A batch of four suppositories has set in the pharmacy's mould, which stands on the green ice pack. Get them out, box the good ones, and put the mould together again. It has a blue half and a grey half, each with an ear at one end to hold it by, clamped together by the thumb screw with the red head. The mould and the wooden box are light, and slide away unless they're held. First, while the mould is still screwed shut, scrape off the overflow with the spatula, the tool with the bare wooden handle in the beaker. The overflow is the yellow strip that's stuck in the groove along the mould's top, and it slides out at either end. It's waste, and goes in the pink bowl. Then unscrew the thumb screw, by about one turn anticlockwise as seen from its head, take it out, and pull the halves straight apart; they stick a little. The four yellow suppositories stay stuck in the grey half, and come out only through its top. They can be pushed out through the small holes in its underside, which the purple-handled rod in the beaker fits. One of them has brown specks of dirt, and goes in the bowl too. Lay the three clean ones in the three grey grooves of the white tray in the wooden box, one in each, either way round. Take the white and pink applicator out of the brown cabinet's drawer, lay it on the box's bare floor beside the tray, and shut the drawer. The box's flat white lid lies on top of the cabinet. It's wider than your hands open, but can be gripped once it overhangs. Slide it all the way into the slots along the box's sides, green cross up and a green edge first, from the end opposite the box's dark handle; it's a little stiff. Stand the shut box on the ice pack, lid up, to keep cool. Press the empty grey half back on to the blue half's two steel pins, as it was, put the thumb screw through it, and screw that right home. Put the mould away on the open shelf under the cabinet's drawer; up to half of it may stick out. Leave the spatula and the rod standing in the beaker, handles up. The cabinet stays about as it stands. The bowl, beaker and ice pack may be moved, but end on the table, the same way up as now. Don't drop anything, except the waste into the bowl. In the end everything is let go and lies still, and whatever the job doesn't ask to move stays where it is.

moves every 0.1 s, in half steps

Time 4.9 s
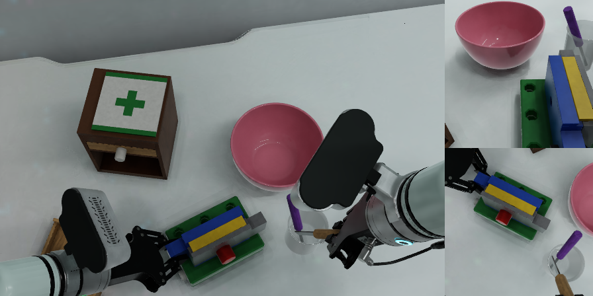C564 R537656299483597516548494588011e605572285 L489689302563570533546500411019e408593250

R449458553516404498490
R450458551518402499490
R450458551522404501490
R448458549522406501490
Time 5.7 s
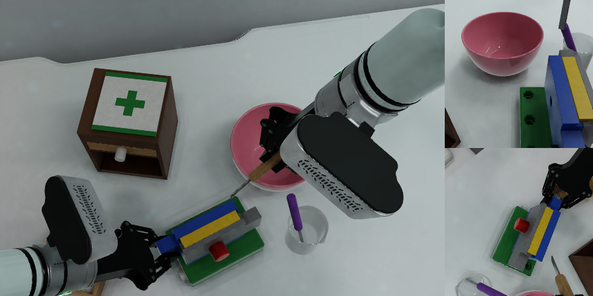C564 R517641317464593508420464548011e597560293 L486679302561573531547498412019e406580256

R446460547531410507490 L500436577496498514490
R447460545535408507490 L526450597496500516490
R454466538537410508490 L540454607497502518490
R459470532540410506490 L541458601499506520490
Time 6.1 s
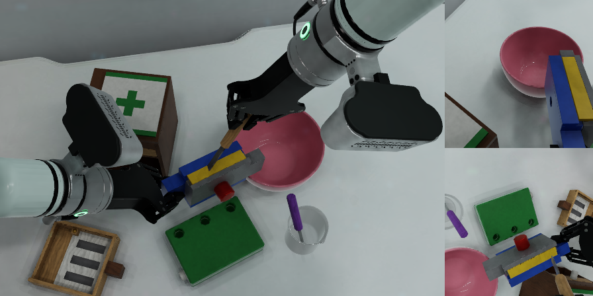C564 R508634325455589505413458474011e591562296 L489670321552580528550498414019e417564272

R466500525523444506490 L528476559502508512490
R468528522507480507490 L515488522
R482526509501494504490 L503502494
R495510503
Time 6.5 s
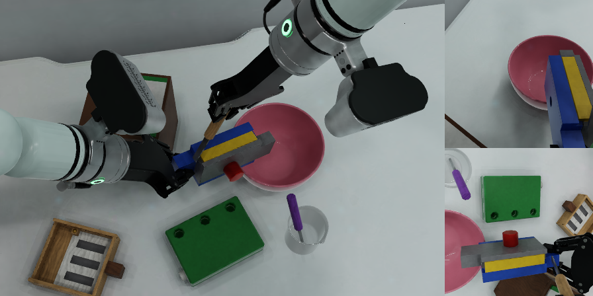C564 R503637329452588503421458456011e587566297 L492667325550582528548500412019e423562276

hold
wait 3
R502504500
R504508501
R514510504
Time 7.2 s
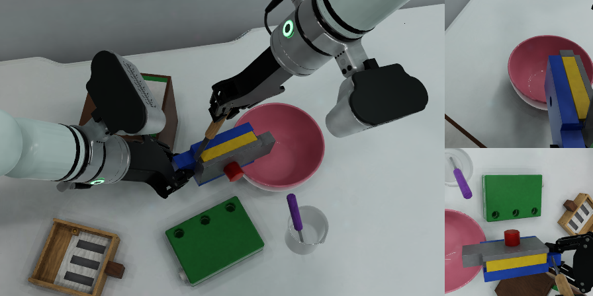C564 R504637329452587503421458456011e588567297 L492667326550582528548500412019e423562276

R523508510
R537508520 Le489514492
R546508527 Le487516492
R554510528 L496504497
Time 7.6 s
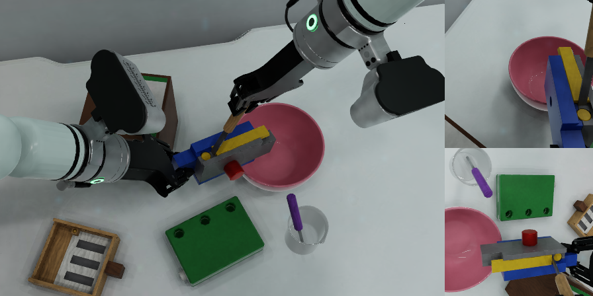C564 R511639333451587503421458455011e590568295 L492667326550582528548501412019e421563275

R554510528
R552510530
R552510530
R551508526 Le487520490
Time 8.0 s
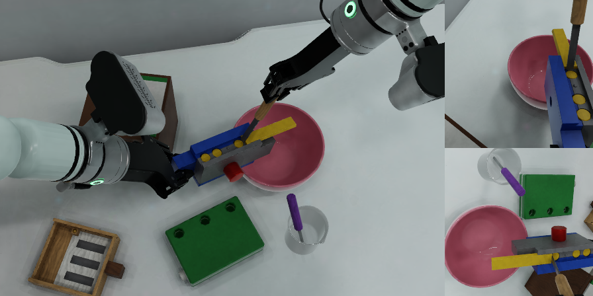C564 R521642338452587503421458455011e593568294 L492667326550582528548500412019e420565274

R551508526 Le486524488
R535482507496510497490 L477506468491476478490
R518454489493518495490 L457510437480450459490
R511462469479548491490 L435518421473440449490
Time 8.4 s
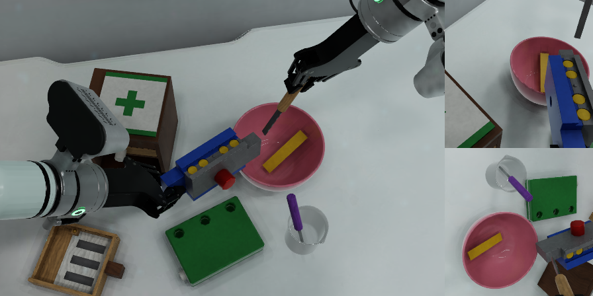C564 R527638338455589504414458470011e596566293 L487668318559574533563483424019e409573262

R516488460467580489490 L439512422472442445490
R520504446468586485490 L435514419466444442490
R527508443470588483490 L438518414465448440490
R525510441474588484490 L440518414461452437490
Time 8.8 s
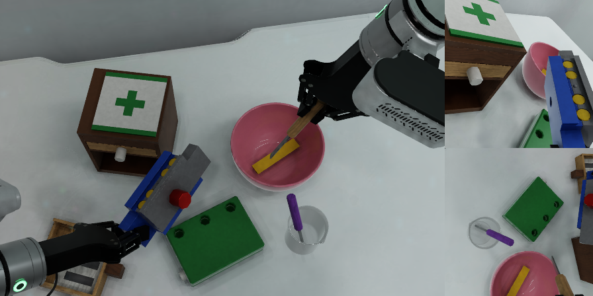C564 R531638328467594507415467542011e600560291 L476670303572555543569442457019e400593229

R523514443478588485490 L440518412459456437490
R521520442482588485490 L464510446475476464490
R523526445486590488490 L488506474490494488490
R523534445488592488490 L501494492
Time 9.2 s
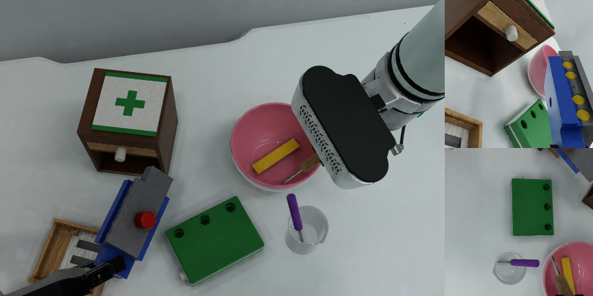C564 R535643317483598512463483592011e599557292 L470672294576545547560424476019e403599216

R523540445489592490490 L499500494
R519548442495592491490 L499500494
R521552440497592491490 L499500492
R519552438501592492490 L497502491
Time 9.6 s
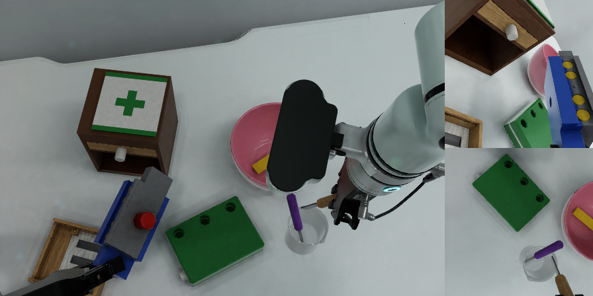C564 R540653306498599515535487593011e593562294 L470672294576545547560423476019e403599216

R519552438503592492490 L499500496
R508532461503548494490
R502510484500508498490
hold
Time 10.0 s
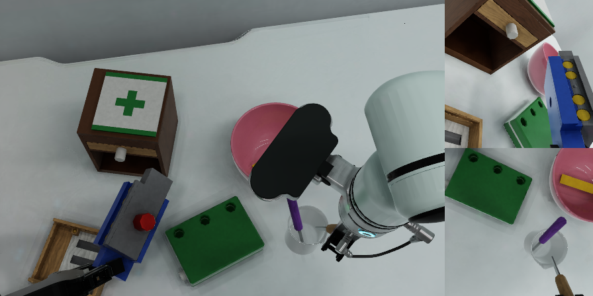C564 R541658299506599516561484578011e588570296 L470672294576545546560423476019e403599216

hold
hold
hold
R497532510504498501490
R493566519506496503490
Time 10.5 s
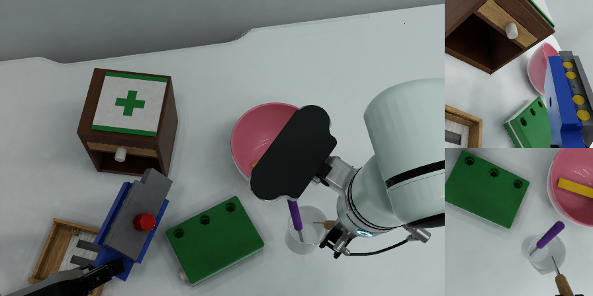C564 R541662302505598518560483578011e588572295 L470672294576545546560423476019e403599216

R494590511506496503490
R496596512510500503490
R496566501506500503490
R498534498
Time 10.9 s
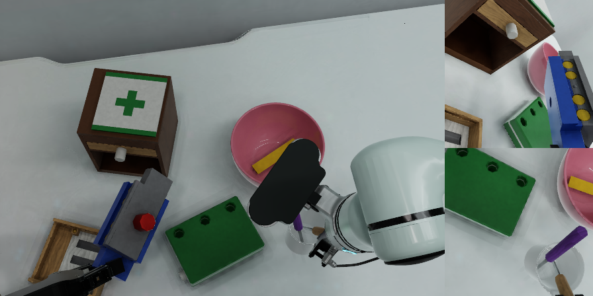C564 R540676304503597523560480578011e588582292 L470672294576545546560423476019e403599216

R497516504
R500516502502500500490
R498510500502500500518
R499506496500500500518
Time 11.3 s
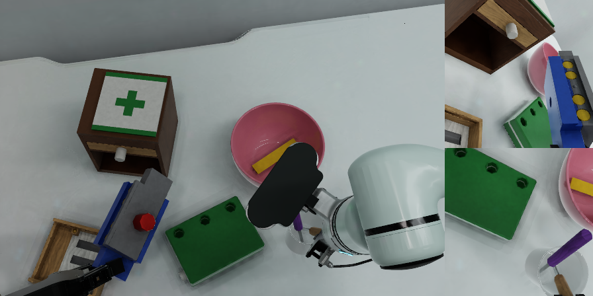C564 R539679304502597524560479577019e588584291 L470672294576545546560423476019e403599216

R500502498500500500514
hold
hold
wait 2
R499472492
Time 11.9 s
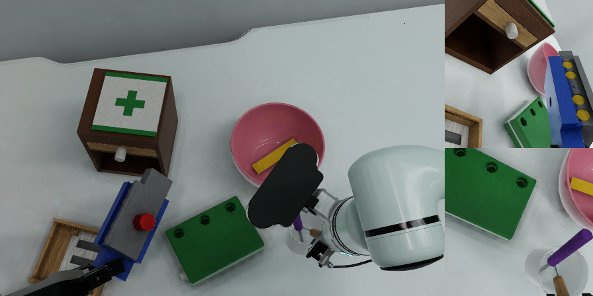C564 R540678304502597524560480577027e588583292 L470672294576545546560423476019e403599216

R498444486
R485432490501500504500
R475436492501500508500
R445456500500522524500
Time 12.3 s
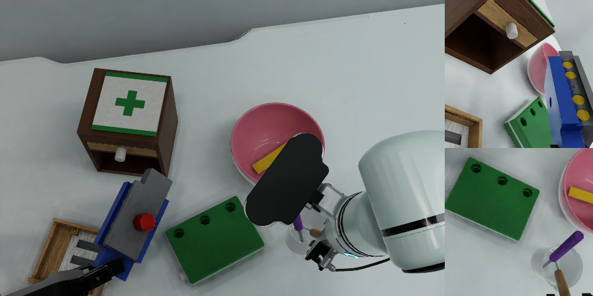C564 R536666301498597524564483575027e588579293 L470672294576545546560423476019e403599216

R422472506500546540500
R406480504495550548500
R399480499493548549500
R396480503491540547505
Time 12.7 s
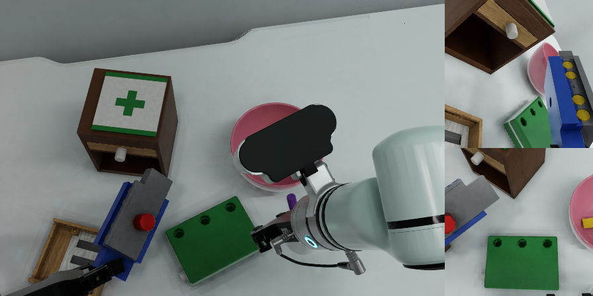C564 R517662302475593525587511548028e590586289 L470672294576545546560423476019e403599216

R395480498489530547505
R398480503494512542505
R398480503499498536500
R398478505501494535500
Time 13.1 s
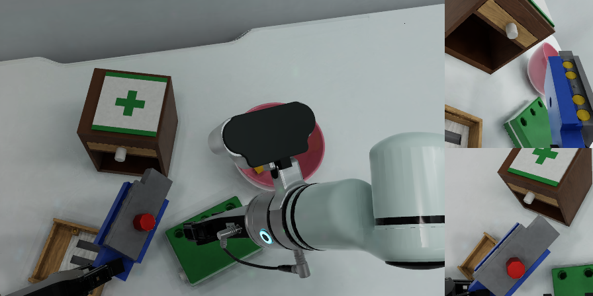C564 R495658302450583524583537541033e589594284 L470672294576545546560423476019e403599216

R398478505503492535500
R441488503501496520500
R484498500
hold
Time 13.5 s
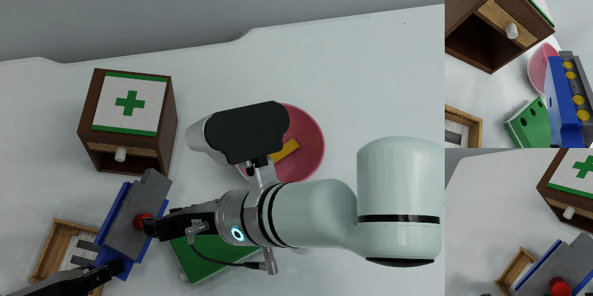C564 R485655303440577523577547544033e587598282 L470672294576545546560423476019e403599216

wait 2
R483524507
R466548513
R464548513
R468538509
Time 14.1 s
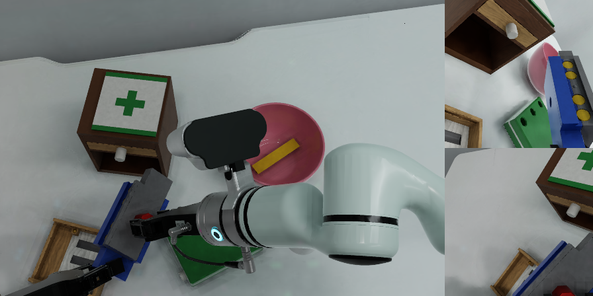C564 R480663305440577523577547543033e583601281 L470672294576545546560423476019e403599216

R483520507502498500467
R494506501500498500467
R500500502500500500479
R500500502500500500479
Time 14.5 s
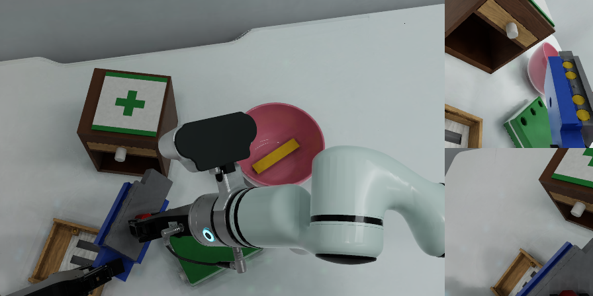C564 R478665305440577523577547544022e581601282 L470672294576545546560423476019e403599216

R500498502502500500479
R502498502528466490490
R502498502556430480490
R502498502564418475490
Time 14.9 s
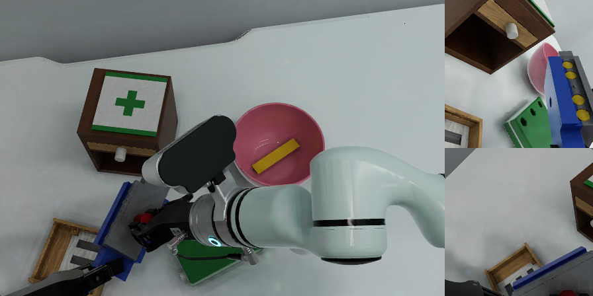C564 R478665305440576523560525576022e581595286 L470672294576545546559423476019e403599216

R500496500566418476490
R500496500566418476490
R500496498565416473490
R500496498565416473490
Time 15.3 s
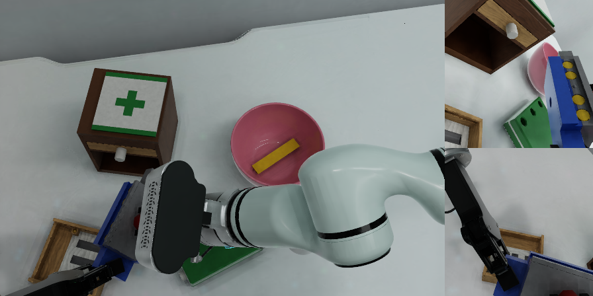C564 R478665305440577523504474597021e578583295 L470672294576545546559423476019e403599216

R500498498564416475490e478452523
R500498498564416475490e479462517
R499498496564418477490
R499498496564418475490
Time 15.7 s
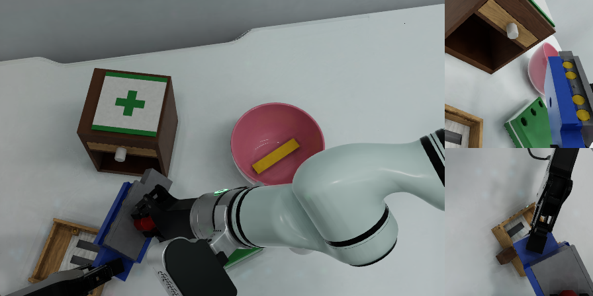C564 R479664305440576523446439558021e573574299 L470672294576545546560423477019e403599216

R501498494564418475490
R501498494564416475490e476466509
R501498494564416475490e491484503
R501498494562420475490
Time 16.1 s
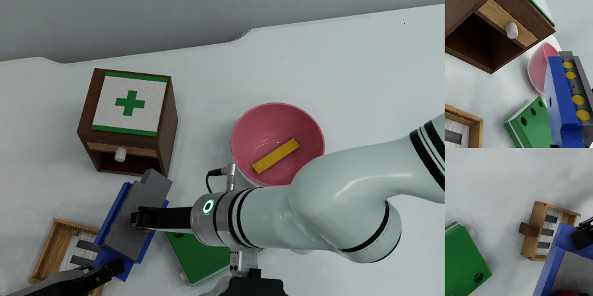C564 R479664305440576524420442483021e568568301 L470672294576545546560423477019e403599216

R503500494562420475490
R503500494562418475490
R503500496560420475490
R503500496560420477490
